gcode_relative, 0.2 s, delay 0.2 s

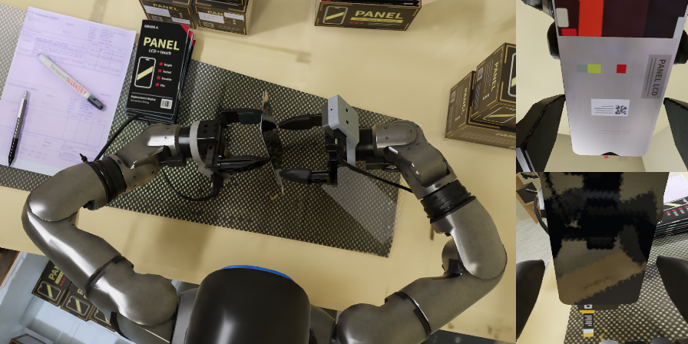R 260 -10 165, -15 97 -19, 93 7 -36, 82. L 267 23 189, 14 -97 21, 93 6 -37, 72. Camera 99 9 922, 16 2 -99, 14 -99 0

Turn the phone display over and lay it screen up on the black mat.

T1 G91 G1 X-0.2 Y1.4 Z-0.1 A-0.4 B0.0 C-0.2 S64.6
T2 G91 G1 X0.0 Y0.0 Z0.0 A0.0 B0.0 C0.0 S67.5
